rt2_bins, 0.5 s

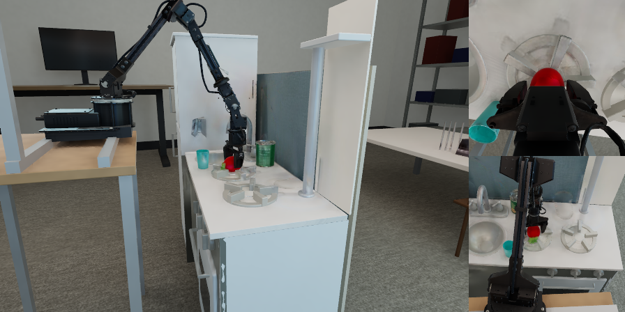R 313 -59 38, -2 0 -100, 12 -99 0, 56. Camera 65 -795 269, 31 91 -27, 95 -32 0

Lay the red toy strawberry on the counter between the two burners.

0 128 128 127 128 128 130 255
